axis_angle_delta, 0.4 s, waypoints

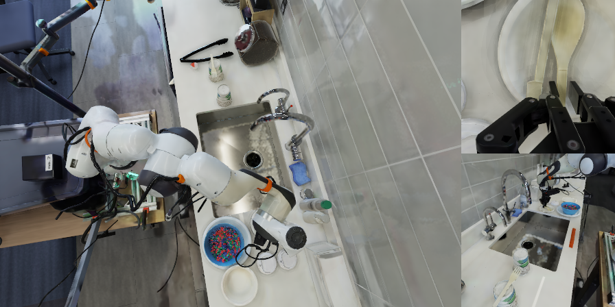R 622 -418 193, 0 0 -100, 43 90 0, 20. Camera 433 -297 1244, 4 24 -97, 99 -16 0

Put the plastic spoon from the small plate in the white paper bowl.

position: -0.2 0.1 0.0; rotation: -0.12 0.96 -0.27 0.1; gripper: 0.0
